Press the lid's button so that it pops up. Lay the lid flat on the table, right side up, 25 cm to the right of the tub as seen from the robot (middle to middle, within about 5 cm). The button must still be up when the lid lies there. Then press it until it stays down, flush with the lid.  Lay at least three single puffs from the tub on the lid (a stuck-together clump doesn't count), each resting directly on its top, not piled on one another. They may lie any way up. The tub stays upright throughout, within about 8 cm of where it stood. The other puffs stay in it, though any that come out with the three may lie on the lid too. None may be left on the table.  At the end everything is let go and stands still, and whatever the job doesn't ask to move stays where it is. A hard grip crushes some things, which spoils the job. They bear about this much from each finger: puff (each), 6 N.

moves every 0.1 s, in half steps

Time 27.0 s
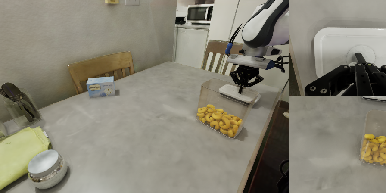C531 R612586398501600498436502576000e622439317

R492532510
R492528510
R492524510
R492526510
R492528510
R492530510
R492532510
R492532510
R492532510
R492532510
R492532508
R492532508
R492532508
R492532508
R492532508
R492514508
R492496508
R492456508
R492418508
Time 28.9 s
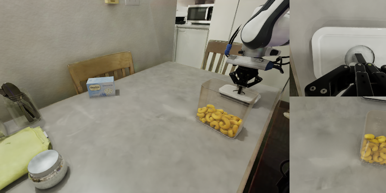C531 R611586399501600499436502576000e622439316

R490376500
R488346488
R473336465
R460338445
R448374426
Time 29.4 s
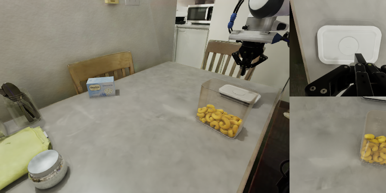C531 R607561399501600499436501577000e626430304

R443410412
R443440408
R460466425
R458480427
R454488423
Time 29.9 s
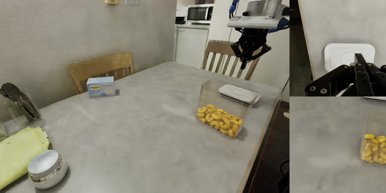C531 R597552387501600499436501577000e628424292

R443490416
R454490431
R452490429
R450492428
R446494422
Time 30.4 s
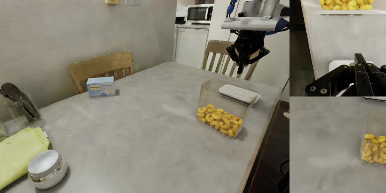C531 R587552376501600498436503577000e629423287

R454494435
R458494441
R464494449506498504500
R467494455506500504500
R469496459506500504500
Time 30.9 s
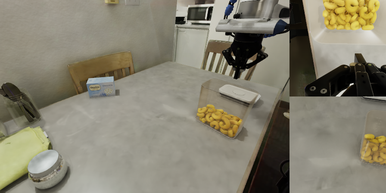C531 R579553366502600497436503577000e629422283

R473494463506500504500
R481494475506498504500
R485494478504498504500
R487494480504498504500
R485494478
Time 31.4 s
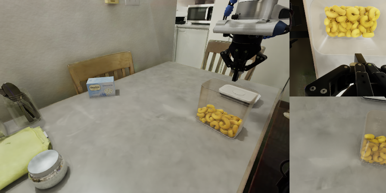C531 R576553363502600497436503577000e629422281

R483494476504500504500
R481494477504500504500
R483494478506500504500
R487494482506500504500
R494494486506500504500
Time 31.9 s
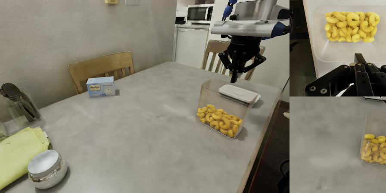C531 R574553360502600498436503577000e629422281

R496492490504500504500
R498492492504500504500
R498492494504498504500
R498492494504498504500
R498494492
R498496494
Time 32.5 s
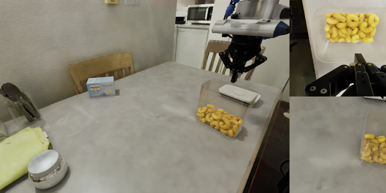C531 R573552360501600499436501577000e629421279

R500498496
hold
hold
hold
hold
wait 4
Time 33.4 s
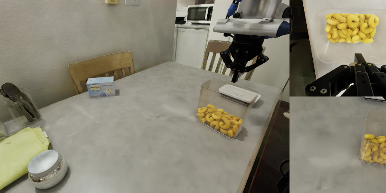C531 R573552359500600500436500576000e630421279

R506524492496506486519
R509546480493510472519
R515566470489516458516
R515576468486518450506
R513578472486520448500
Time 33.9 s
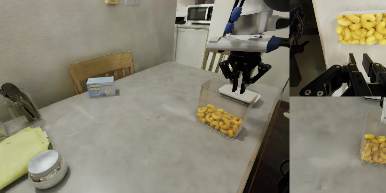C531 R577560353517598495442514580019e625423283

R511574478486518450500
R506556488491514460500
R504548496493512466500
R504540500495510470500
R504534500495510472500
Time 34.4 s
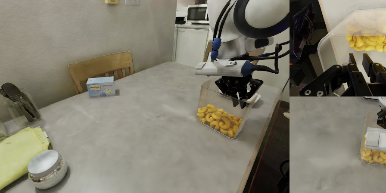C531 R578571349535593487452530583019e615428294

R502530500497508474500
R502522502497506478500
R500518504499504482500
R500516506500502486500
R502516508502502490500
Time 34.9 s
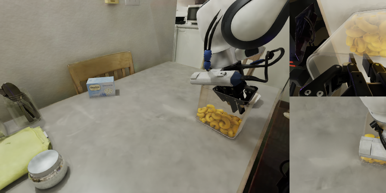C531 R579576348540590483457535583019e611431298

R502516508502500490500
R502516508502500492500
R500512508502500492500
R500508510504500492500
R498504510504500494500
